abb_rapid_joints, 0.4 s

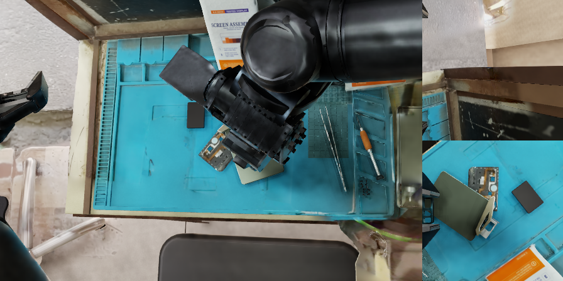R joints -82 -43 106 -120 -129 57 -53, 263 -114 53, 0 6 -100, 80 -60 -3, 33. L joints 22 11 13 -160 30 82 10, 359 234 150, 81 -9 -57, -11 -99 -1, 107. Camera 145 -197 726, 18 23 -96, 3 -97 -23
T_ROB_R: MoveAbsJ [-81.6,-42.5,106.4,-119.7,-129.2,57.1,-52.6], vmax, fine, tool0;
T_ROB_R: g_MoveTo 33.0;
T_ROB_L: MoveAbsJ [22.2,11.2,12.9,-160.3,30.4,82.3,10.2], vmax, fine, tool0;
T_ROB_L: g_MoveTo 106.6;

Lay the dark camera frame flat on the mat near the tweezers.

T_ROB_R: MoveAbsJ [-81.8,-42.3,106.4,-126.2,-117.5,67.7,-45.0], vmax, fine, tool0;
T_ROB_R: g_MoveTo 26.1;
